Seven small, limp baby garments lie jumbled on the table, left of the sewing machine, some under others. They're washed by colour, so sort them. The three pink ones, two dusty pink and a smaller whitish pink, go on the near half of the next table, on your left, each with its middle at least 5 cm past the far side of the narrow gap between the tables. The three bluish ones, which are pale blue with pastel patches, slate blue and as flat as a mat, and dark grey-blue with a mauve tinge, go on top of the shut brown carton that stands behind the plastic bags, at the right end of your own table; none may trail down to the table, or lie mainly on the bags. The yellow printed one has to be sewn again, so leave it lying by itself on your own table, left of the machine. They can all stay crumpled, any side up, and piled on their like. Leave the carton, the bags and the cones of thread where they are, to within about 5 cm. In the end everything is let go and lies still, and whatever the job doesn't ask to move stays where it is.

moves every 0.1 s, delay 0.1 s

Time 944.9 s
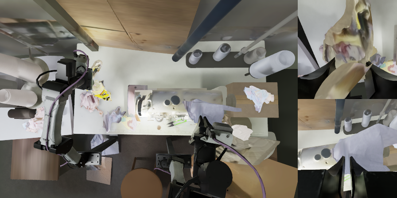C584 R535642245515538591598502483009 L409712288509589544598501479045

R539490491505509496492 L514527517497500501500
R530489495505506496492 L514525518
R530489498505505496492 L513525521500500500500
R534489499505506496492 L512526519
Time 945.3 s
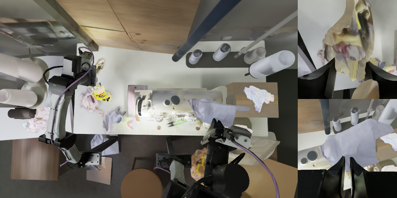C584 R546643243525539589596502471009 L411717293509590543598501478045

R542489498505509495492 L513530520500500500500
R532487498505506495492 L512528515
R531489499505506494492 L511530514498500500500
R534491499505507494492 L511534514497500500500
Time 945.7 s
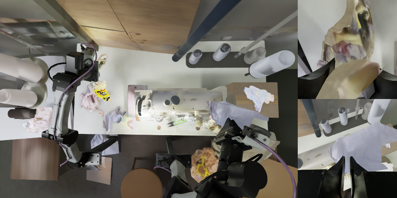C584 R559645243534541585592503461009 L413720300510587548598501478044

R541492498505509494492 L511538516497500501500
R534491499504508495492 L510534510496500501500
R534495502503507495492 L508535506495500501500
R536500503502508496492 L508536503494501501504
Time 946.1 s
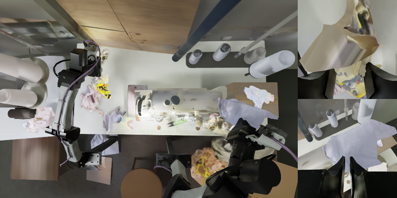C584 R570648243542541581588503453009 L414725309510584553598502479044

R542502501502511495492 L508541504493501501500
R536500500502510495492 L507541501492501501500
R538503501502511496492 L507541498492501502500
R540505501501512496492 L506539496492501502500
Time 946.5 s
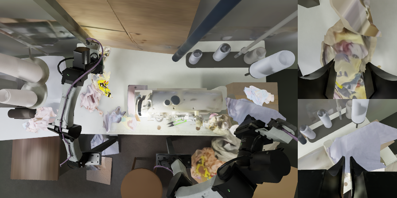C584 R578653246545544578585504448009 L416731313510583555598502479043

R545509501501514497492 L506534499494501501500
R539506500501512497492 L507523503
R540507500501513497492 L508518504
R541507499501514497492 L508517505
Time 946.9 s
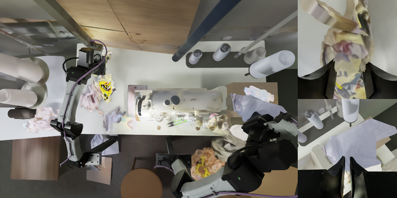C584 R588660248550548572581504441009 L415739312509587549598502479043

R545510500500515497492 L508518506
R539507498501513497492 L508516505
R540509498500513497492 L508516506
R541509498500514497492 L508514507
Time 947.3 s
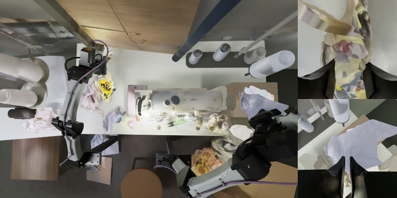C584 R598667251555551566575503434009 L416742313509587549598502479043

R546510499500515497492 L508517507
R540507498500513497492 L508516507
R541505497501514497492 L508516506
R541500497501514495492 L508515506
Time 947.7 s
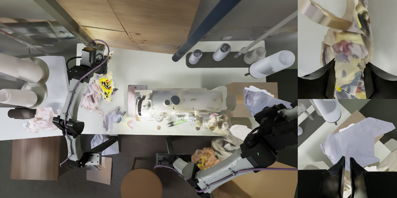C584 R607677253558558558569503428009 L416745314509587549598502479043

R545498498502515494492 L508515507
R539495496502513494492 L508509507
R537501496501513496492 L508502507503500498530
R535505496500513498492 L508498507504500498530
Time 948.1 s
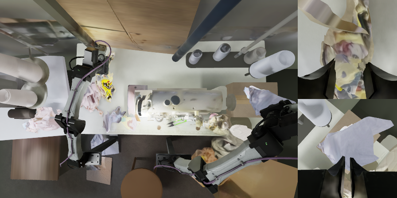C584 R617684256561561551563501422009 L416749314508588546598502479047

R535508497499513498492 L508498506503501498520
R530519496497513501492 L507499504
R524527493496513504492 L507499503
R518521492497511504492 L507499503
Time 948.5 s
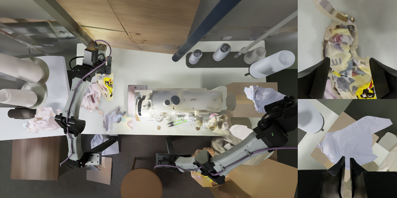C584 R625692259563564544557501418009 L416749315508587548598502479072

R513522492496510505492 L506499503
R510524493496509505492 L504500502
R508517492496508504492 L503500502
R502521492496507505492 L501500502
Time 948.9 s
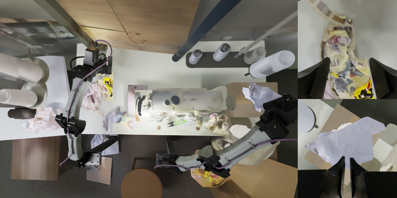C584 R628703260560571538552501415009 L418749316509587549598502478072

R497526493495507506492
R493525492495506505492 L499486498502499499500
R490527491495505506493 L497472494504498499500
R490518493496504504493 L497470494504498499500
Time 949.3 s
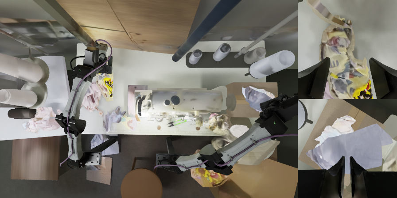C584 R628711258558575532548500413009 L418749316510586549598501478072

R485516494497502506493 L495455490506497499500
R482518495497502507493 L494439488508497499500
R480520496497501508493 L492429485510496499500
R480520496496501509493 L493439486508496499500
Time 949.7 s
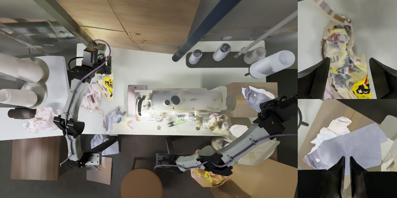C584 R629712257561574530546498411009 L418743315510585552598500480072

R478523497496500510493 L487457472504493500500
R476526497495500511493 L481475461501489501500
R474529497495500512493 L476483452499485502500
R474528498495500512493 L482476471504487502500
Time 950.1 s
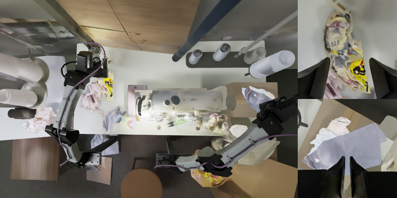C584 R629712257562573530545498411009 L416735306509585552599498485072

R473531498495499513493 L482474476507486502505
R471533497494499514493 L480480473507485502505
R468536498494499515493 L475489461503483502500
R468536497494499516493 L479486471504486502500
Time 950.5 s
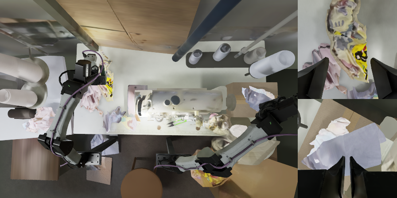C584 R629712257563572530545498411009 L413734296503586551600499497076

R468536498494499516527 L479484472505485502500
R468536498494498516527 L478487469505484502500
R468535498493498516521 L474492458502483503500
R470532497493497515500 L478489468503486503500
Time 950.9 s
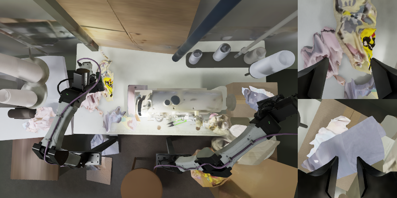C584 R628714257563572529544498410034 L409735285497587550600499509076

R472528496494498514500 L478488471504486503500
R473527496494498514500 L479491471503486503500
R474526496494498514500 L478494467502486504500
R474526496495498514500 L480493472502488504505
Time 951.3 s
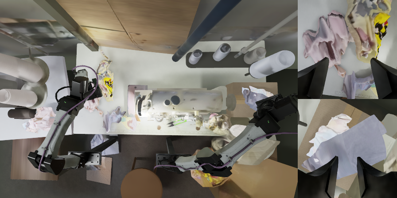C584 R628715257562573529544498410034 L405735276491587548598498521076

R474525496495498514500 L481492475502490504505
R474525496494498513500 L482493477502491504500
R474525496494498513500 L482494478501492504500
R475525496495498513500 L483493479501493504500
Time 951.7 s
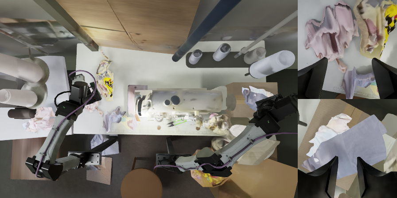C584 R627715257562573529544498410034 L403736271488587548596498528081

R475525496495498513500 L485493483501494504500
R475525496495498513500 L485494482501495505500
R475525496495498513500 L484494481501495505500
R475525496495498513500 L483495480500495505500
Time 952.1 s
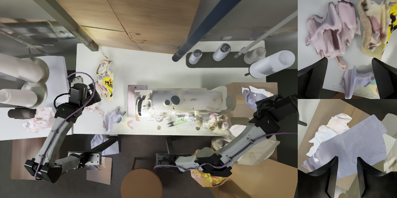C584 R627715257562573529544498410034 L402736269486587547595498532081

R475525496495498513500 L484493481501495505500
R475525496495498513500 L485493484501495505500
R475525496495498513500 L485494484500496505500
R475525496495498513500 L486494486500497505500
